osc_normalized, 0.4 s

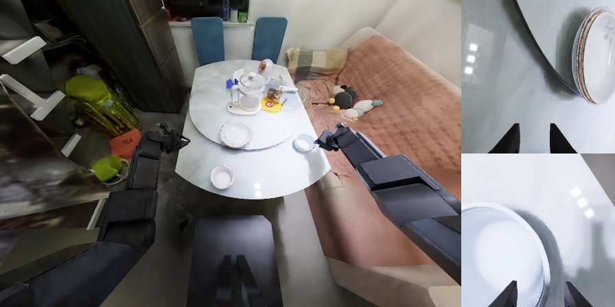R 615 -461 45, 40 5 -92, -52 -81 -27, 32. L 580 234 117, 47 -56 -68, 19 -69 70, 20. Base. Camera 218 25 636, 50 0 -87, -1 -100 0

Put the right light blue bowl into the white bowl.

[0.031, -0.011, -0.082, -0.001, 0.003, -0.008, 0.35, 0.000, 0.000, 0.000, 0.000, 0.000, 0.000, 0.59, 0.000, 0.000, 0.000]
